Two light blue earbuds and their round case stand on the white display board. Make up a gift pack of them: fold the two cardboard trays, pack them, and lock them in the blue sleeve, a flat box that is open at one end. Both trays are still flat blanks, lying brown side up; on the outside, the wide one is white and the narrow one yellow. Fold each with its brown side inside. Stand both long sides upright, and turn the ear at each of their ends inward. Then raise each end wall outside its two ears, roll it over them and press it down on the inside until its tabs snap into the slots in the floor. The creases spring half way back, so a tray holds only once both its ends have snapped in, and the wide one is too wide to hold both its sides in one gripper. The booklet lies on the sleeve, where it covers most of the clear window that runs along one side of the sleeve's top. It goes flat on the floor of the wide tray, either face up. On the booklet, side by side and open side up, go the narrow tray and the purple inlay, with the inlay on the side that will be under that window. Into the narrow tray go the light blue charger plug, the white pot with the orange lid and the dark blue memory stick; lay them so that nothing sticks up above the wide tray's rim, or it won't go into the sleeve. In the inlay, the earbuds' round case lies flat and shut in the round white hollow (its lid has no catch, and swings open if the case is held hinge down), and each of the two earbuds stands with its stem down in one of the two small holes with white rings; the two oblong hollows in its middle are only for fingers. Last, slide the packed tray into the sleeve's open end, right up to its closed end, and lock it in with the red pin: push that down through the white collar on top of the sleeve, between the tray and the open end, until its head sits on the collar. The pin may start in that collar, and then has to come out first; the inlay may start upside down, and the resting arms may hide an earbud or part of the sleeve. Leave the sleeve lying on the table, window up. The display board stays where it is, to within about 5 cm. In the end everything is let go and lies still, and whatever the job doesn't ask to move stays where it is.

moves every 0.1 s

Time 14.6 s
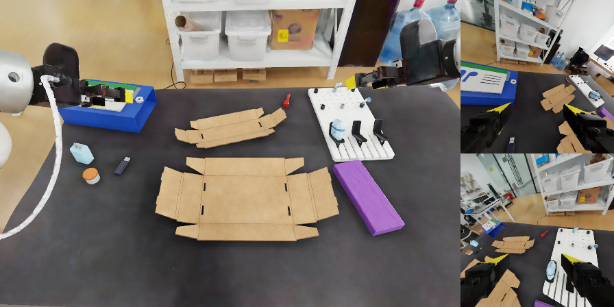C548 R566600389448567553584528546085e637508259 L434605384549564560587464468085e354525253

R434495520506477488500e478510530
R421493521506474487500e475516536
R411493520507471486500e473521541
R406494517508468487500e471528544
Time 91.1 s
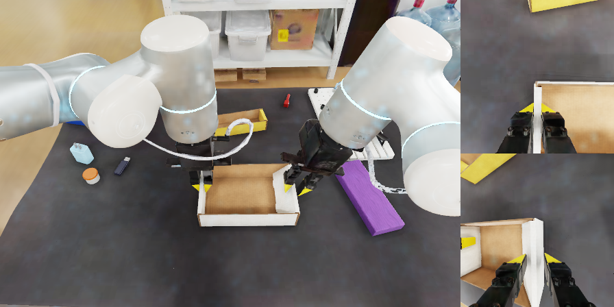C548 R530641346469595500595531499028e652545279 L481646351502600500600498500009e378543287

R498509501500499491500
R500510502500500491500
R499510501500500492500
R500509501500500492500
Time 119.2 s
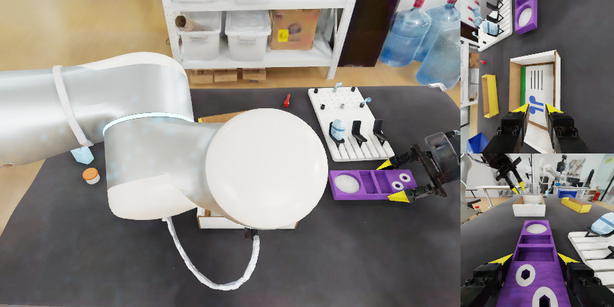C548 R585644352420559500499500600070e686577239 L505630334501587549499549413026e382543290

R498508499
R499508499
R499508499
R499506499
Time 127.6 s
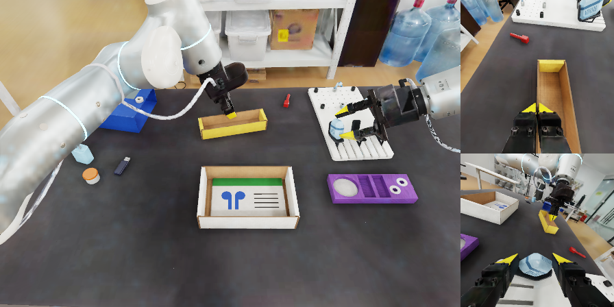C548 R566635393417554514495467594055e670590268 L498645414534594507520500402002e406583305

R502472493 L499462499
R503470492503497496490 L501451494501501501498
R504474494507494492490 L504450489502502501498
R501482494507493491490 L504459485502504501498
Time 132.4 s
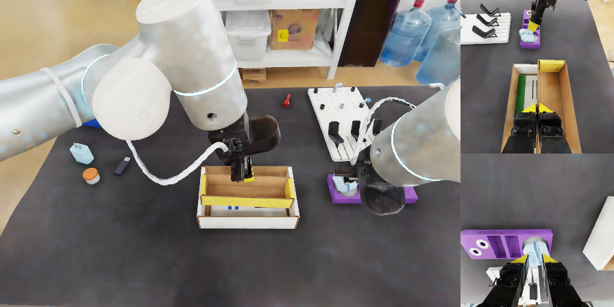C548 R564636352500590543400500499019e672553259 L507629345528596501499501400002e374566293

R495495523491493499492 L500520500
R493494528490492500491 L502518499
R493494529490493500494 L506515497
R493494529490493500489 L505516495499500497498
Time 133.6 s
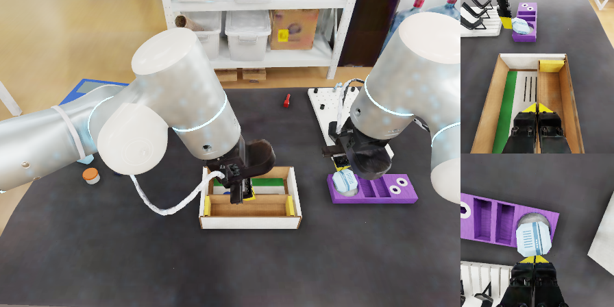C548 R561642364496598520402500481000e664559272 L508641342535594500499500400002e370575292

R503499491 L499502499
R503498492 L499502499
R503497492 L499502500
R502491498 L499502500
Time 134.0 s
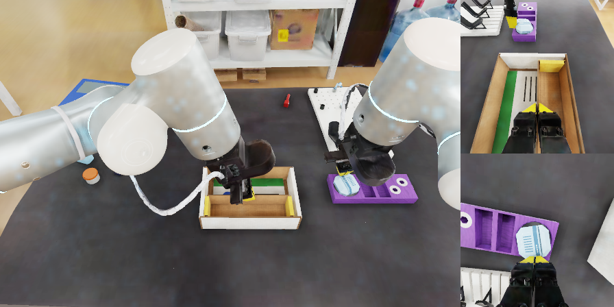C548 R562643361496598520402500481000e666558270 L508642342535594500499500400002e370575292

R501485504
R500487506
R500486503
R502488499
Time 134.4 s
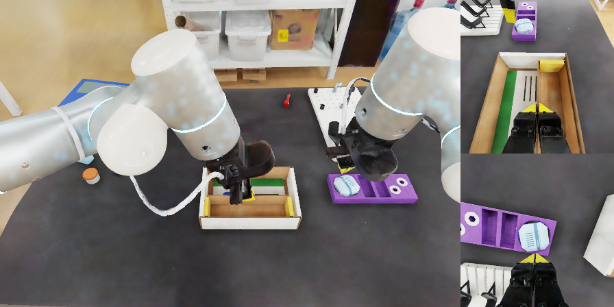C548 R562640361496598520402499481000e665557270 L508642342534594499499500400002e370575292

R502487498
R501489498
R501490498
R501491498
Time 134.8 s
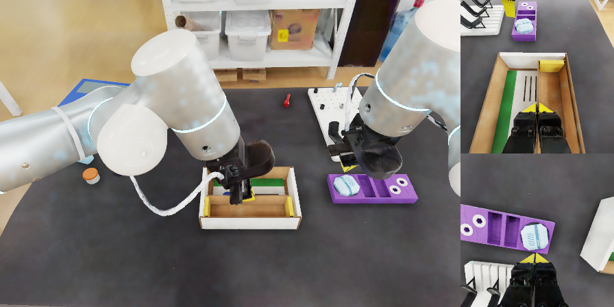C548 R562636360496598520402499481000e666555269 L508642342534594499499500400002e370575292

R501491499
R501491499
R501492499
R500494500
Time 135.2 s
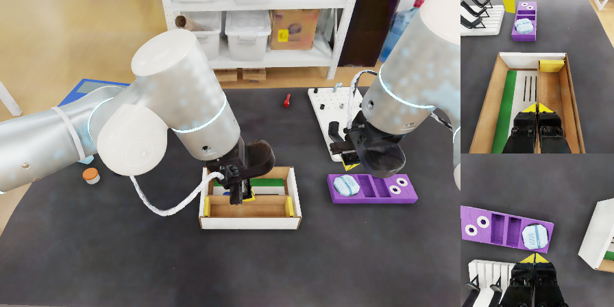C548 R562634359496598520402499481000e666554268 L508642342534594499499500400002e370575292

R500496500
R500497500
R501498500
R501498500
R500498501
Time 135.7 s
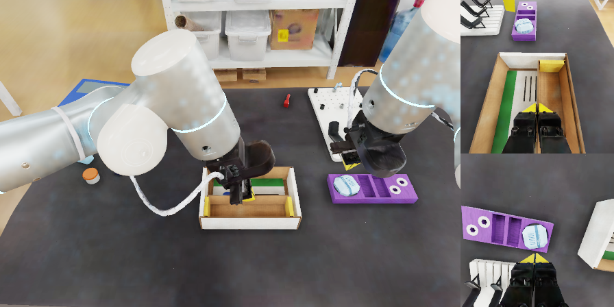C548 R562634359496598520402500481000e666554268 L508642342534594499499500400002e370575292

hold
hold
hold
R506491511501500500536 L500500500500500500514
R512482522502500500536 L500500500500500500509
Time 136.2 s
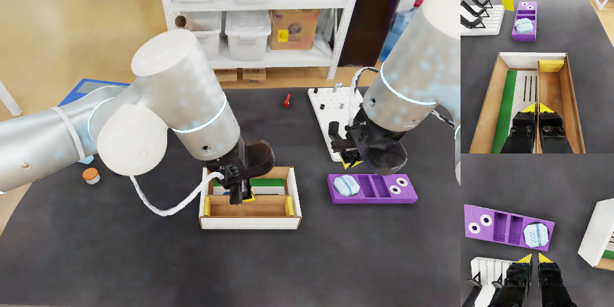C548 R563633360496598520402500480009e666554268 L508642342534594499499500400005e370576292

R515477528503501500526 L500500500500500500506
R517484531503501500507 L501486500
R518493534 L501473500
R519499536502501501500 L501462502
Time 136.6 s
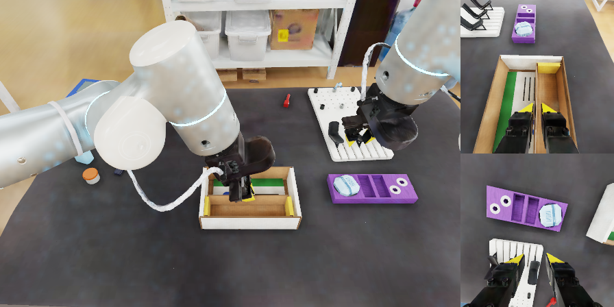C548 R569626371496597524402501480035e666553268 L507639341534594498499498400011e370574292

R512502524 L501472503
R513503523 L489481507502501502540
R515503528501501500500 L476487509501502504540
R519503534 L468484515501502504540
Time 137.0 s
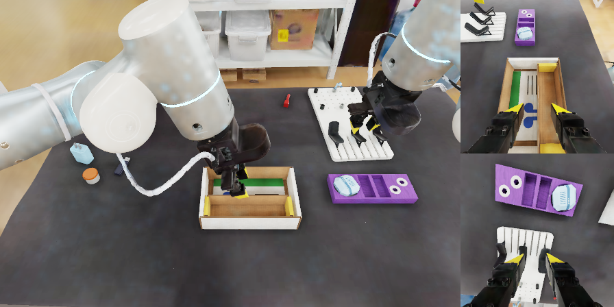C548 R575626383495597526402500481035e665555271 L502631343531595498496499400050e368568290

R512504523 L478487513501500502530
R512503524501501501500 L475493513502500502518
R513503528502499501500 L469497512501502503506
R519503534 L462497515501502504500
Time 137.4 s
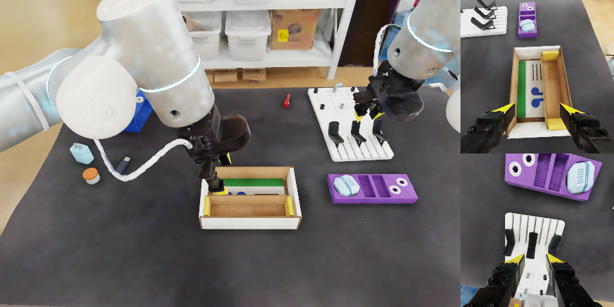C548 R581626394494596528402500480035e663558273 L492629347527596498492500400073e364564287

R513504523 L474497512
R512503524501502500500 L474497512501500503500
R513503528502500500500 L470498512500502504500
R518503534 L463497516500501504500
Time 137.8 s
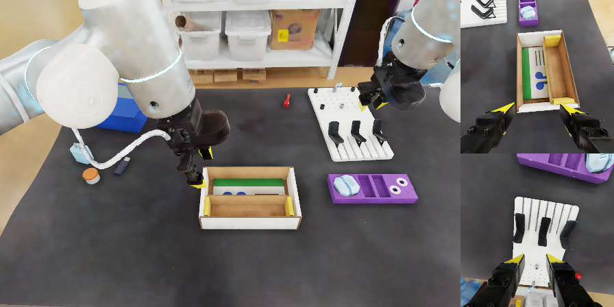C548 R586626404494595530402500480035e661560276 L481629351523597498489501401073e361561284

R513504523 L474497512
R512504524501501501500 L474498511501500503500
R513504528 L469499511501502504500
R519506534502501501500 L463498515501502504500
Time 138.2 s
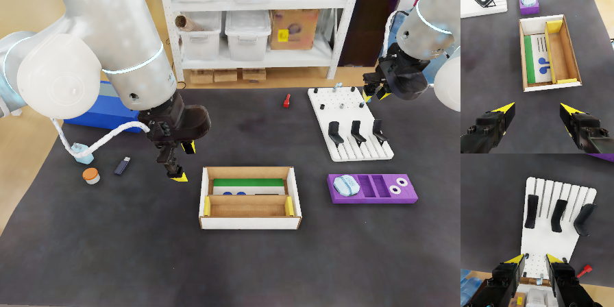C548 R591626412494595531402500480035e658563280 L473629355519598498486501401073e359559281

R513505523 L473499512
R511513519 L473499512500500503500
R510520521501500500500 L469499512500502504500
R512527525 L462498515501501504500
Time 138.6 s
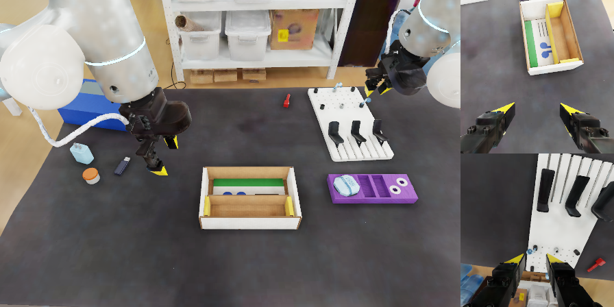C548 R596630423493594534402500481035e655567283 L460629360514599498482501402073e356556278

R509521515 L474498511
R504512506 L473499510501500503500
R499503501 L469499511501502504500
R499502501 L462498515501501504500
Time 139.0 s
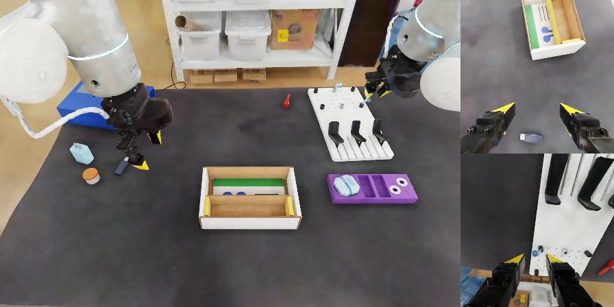C548 R598634425493594533402500481035e653569285 L449629364510599499480501402073e354554276

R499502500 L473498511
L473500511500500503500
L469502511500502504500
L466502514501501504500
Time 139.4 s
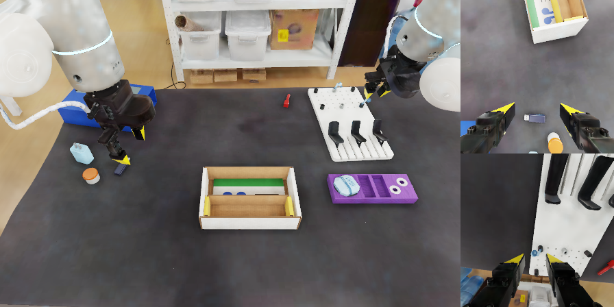C548 R598634425493594533402500481035e653570285 L438629368506600499477501403073e353553274

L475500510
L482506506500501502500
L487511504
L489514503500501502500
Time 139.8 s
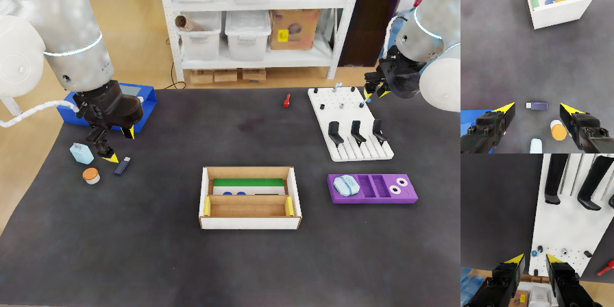C548 R598634425493594533402500481035e653570285 L431632371503600500475500403073e352553273

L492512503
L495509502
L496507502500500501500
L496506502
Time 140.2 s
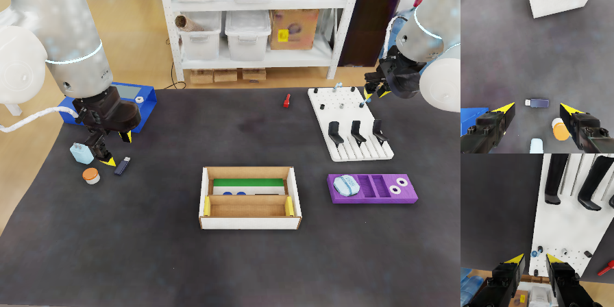C548 R598634425493594533402500481035e653570285 L429636372501600500475500403073e352554273

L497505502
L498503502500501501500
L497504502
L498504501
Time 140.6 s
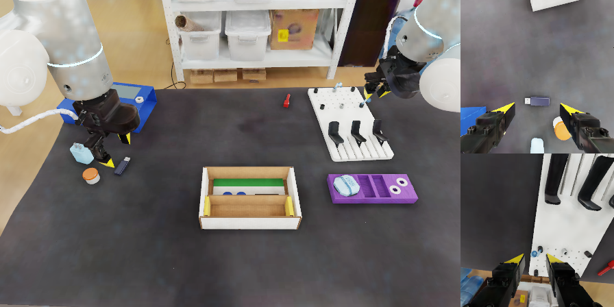C548 R598634425493594533402500481035e653570285 L427637372500600500474500403073e352555273

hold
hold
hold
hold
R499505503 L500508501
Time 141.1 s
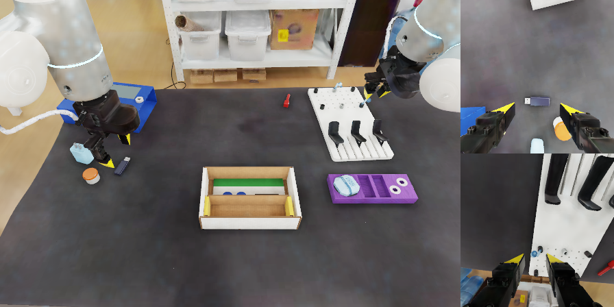C548 R598634425493594533402500481035e653570285 L427638373500600500474500403073e352555273

R498509505 L500516501
R498512505 L500520499500501500500
R499507503 L500514498
R499505503501500500495 L501510497499501500495
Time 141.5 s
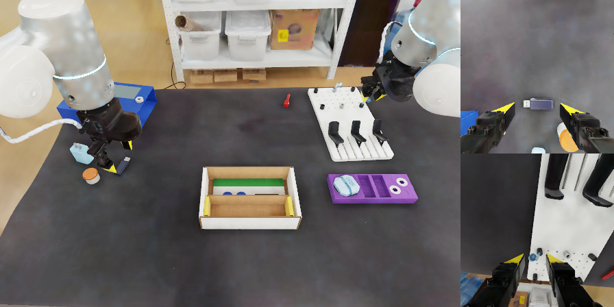C548 R597638427493594533402500481034e652572286 L427644373500600500473500404073e352557274

R499503504501500500495 L501509499500501500494
R500506502 L501509499
R500505502 L500509498
R500504502 L501508498
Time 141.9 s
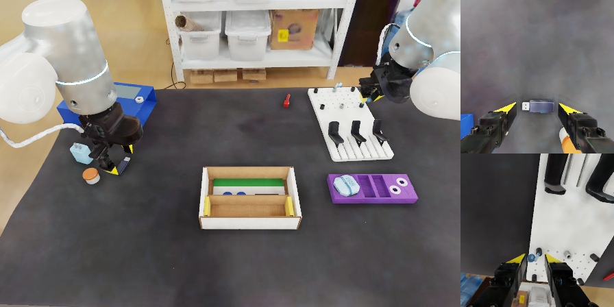C548 R597639428493594534402500481031e651573287 L427646373500600501473500404068e351559274

R501503502 L501507499
R501503502 L501506499
R501503502 L501506499
R501502502 L501504499
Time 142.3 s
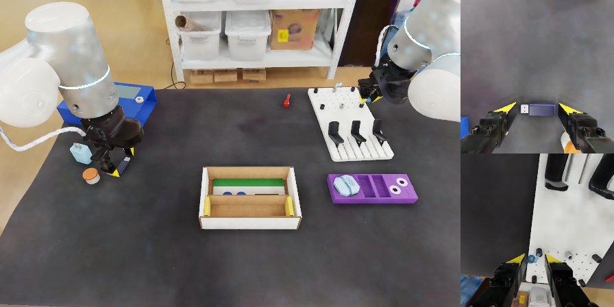C548 R597640428493594534402500481031e651573287 L427649373500600500473500404068e351560274

R501501501500501500489 L501503499499500500482
R501500501500501500489 L501501499500500500482
R500499501500500500493 L501500500500500500490
L501500499500500500493
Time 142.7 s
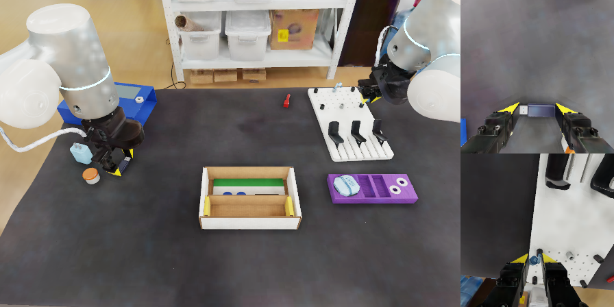C548 R597641428494594534402500481020e651574288 L427649373500600500473500404057e351560275

L500500499500500500493
L500500499500500500493
R500500500500500500493
R500500500500500500493
R500500500500500500495
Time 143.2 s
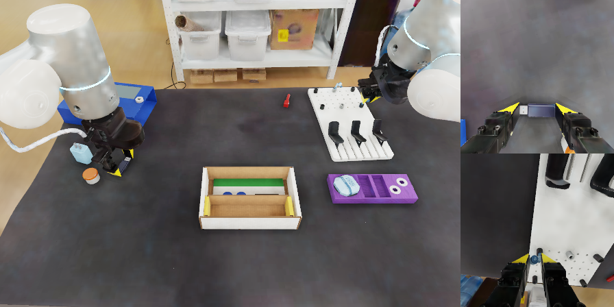C548 R597641428494594534402500481018e651573287 L427649373500600500473500404057e351560274

R500500500500500500495
R500500500500500500495
R500500500500500500505
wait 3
R500486500 L500480500
R500472500 L500460500
R501459487501502500500 L504450502501492500490
R502453473502504500500 L509451503502484500490
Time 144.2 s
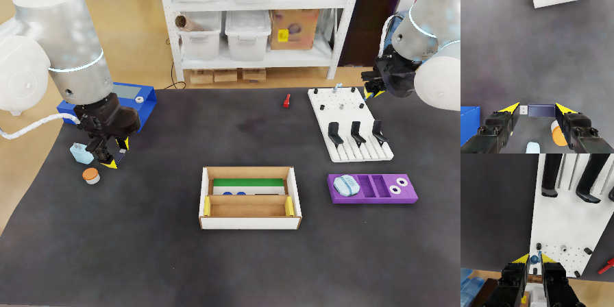C548 R597632425494594533401500484018e653569285 L427638371500600499482499402057e352554273

R502468463 L513465499502485501504
R503484460501501500500 L516476496502488501500
R504497459500502500500 L520482492501489500490
R504499473 L514488494500495500490
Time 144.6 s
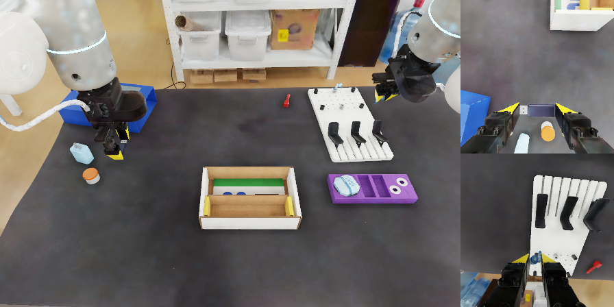C548 R597626412495594534401499487018e661562277 L432630370500600500501500400057e354550273

R502498473500501499500 L515492494500495500490
R502497468 L519494492500490500490
R502497461501501500500 L524495489500489500504
R503498474 L518497492500495500490
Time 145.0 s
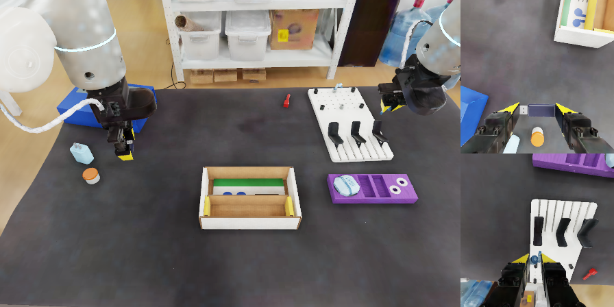C548 R597626401496594534401499490018e667559269 L438628367500600500515500401057e355548274

R503499472500501499500 L518498492500495500493
R503499467500502499500 L521499491500490500493
R502497460500502500500 L526499488500489500493
R502498473 L519499492500495500490
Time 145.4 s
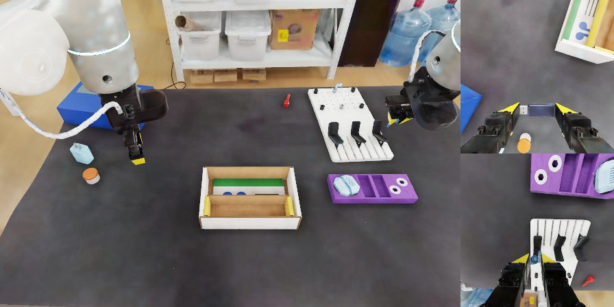C548 R598626390497594534400499493018e672555261 L444628364500600500529500404057e357548275

R503498473500501499500 L518499492500495500490
R503499468500502499500 L520499491500490500490
R502498461501502500500 L526499488500489500490
R502498474 L520499492501495500504
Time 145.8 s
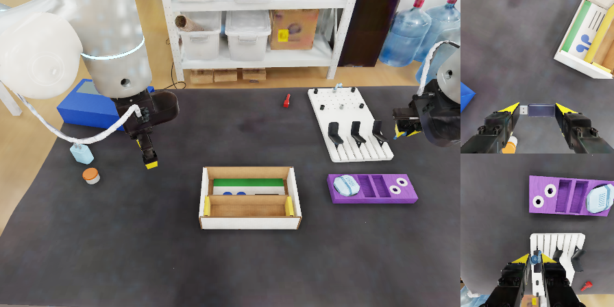C548 R598626377498594534400499495018e676551252 L451627360500600500542500409057e359547277

R503500472500501499500 L519499492501495500500
R503500467 L520499491500490500490
R502500460500502499500 L525499489500490500490
R502500473 L519499492500495500490
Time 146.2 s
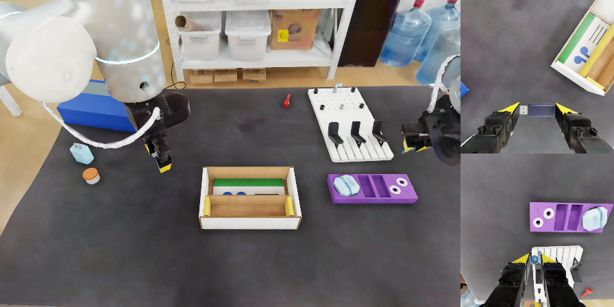C548 R599627366499594534400500498018e678546243 L458627357500600500554500416057e361547279

R502508476500501499500 L520499491500494500504
R502517474501502500500 L522499490500489500500
R503523470500502500500 L525499488500490500490
R504526479 L531499486500488499490
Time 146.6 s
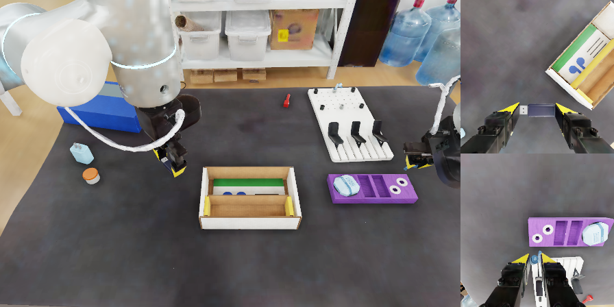C548 R599632357500593536400500500018e679545238 L465627353500600500568500427057e365547281

R504523490 L535499484500484499504
R502515497 L538500481500483500500
R500508498 L539499481500484500490
R500502499 L540499481501485500490
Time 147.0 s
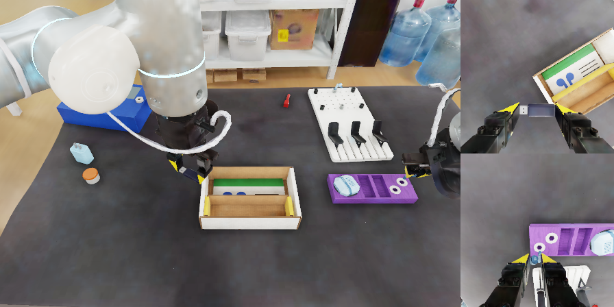C548 R599636356500594535400500501018e680546238 L477628347500600500586500449057e370546284

L539499481501484500504
L538499481500484500500
L538499481500484500490
L526499488500492500490
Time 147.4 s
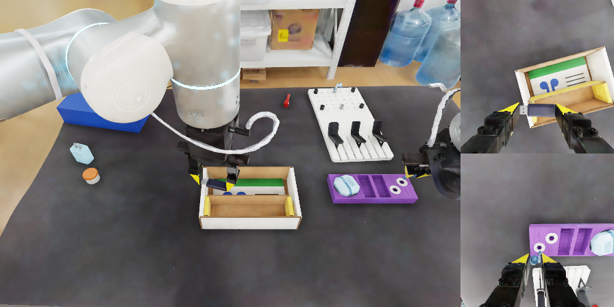C548 R599636356500594535400500501018e680546238 L490628341500600500596500472057e377546288

L523501490500494500490
L522502490500490500504
L523502489500491500500
L517501493500495500490
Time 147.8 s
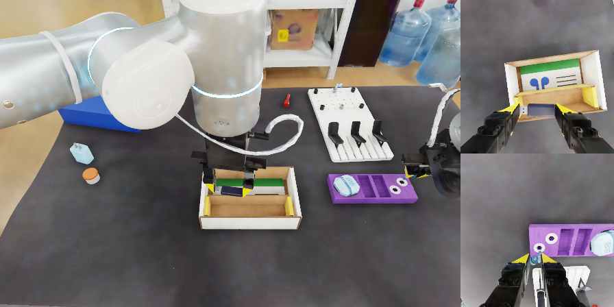C548 R599636356500594535400500501018e680546238 L497628337500600499599500485057e381546291

L512503495500496500490
L510506497501494500504
L509507497501495500500
L508506495500497500490
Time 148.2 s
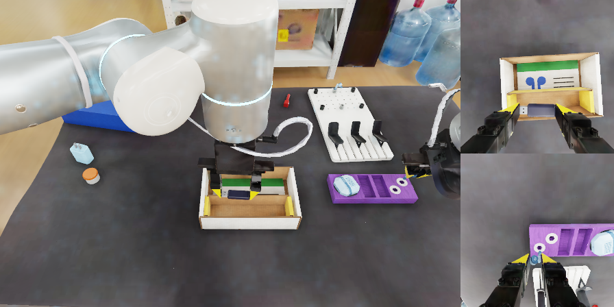C548 R599636356500594535400500501018e680546238 L500630336500600500600500493057e383546292

L507504496500497500490
L507504497500497500504
L507503497500498500500
L507503497500498500490
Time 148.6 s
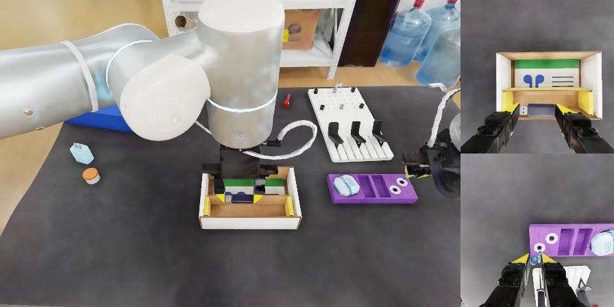C548 R599636356500594535400500501018e680546238 L501632335500600500600500497057e385547292

L506503498500498500490
L504502499
L503501500500500500504
L502499501
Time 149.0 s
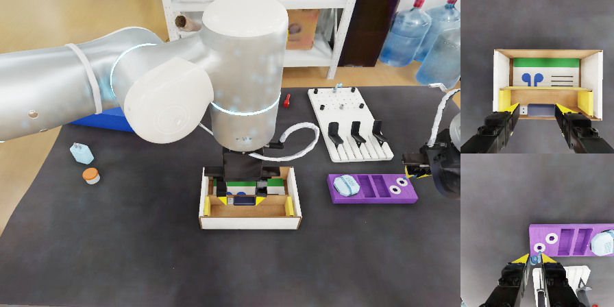C548 R599636356500594535400500501018e680546238 L502633334500600499600500499057e385547293

L502499501501500500490
L502499501
L502499500500500500504
hold
